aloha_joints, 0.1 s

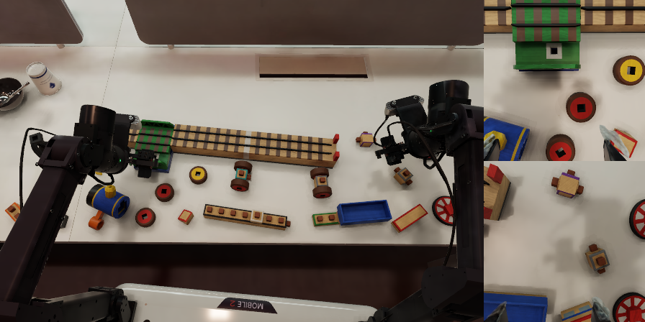R joints -4 100 105 -74 -2 -23, 395 -328 214, 33 0 -94, 30 -95 11, 52. L joints -1 78 77 -63 1 2, 324 293 186, 39 -3 -92, -5 -100 1, 72. Camera 15 5 878, 43 4 -90, 8 -100 0
[-0.020, 1.363, 1.344, -1.098, 0.015, 0.031, 0.81, -0.071, 1.742, 1.838, -1.295, -0.037, -0.395, 0.59]

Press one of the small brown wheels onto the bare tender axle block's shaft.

[-0.066, 1.378, 1.230, -1.004, 0.000, 0.017, 0.81, -0.132, 1.822, 1.834, -1.278, -0.062, -0.550, 0.58]
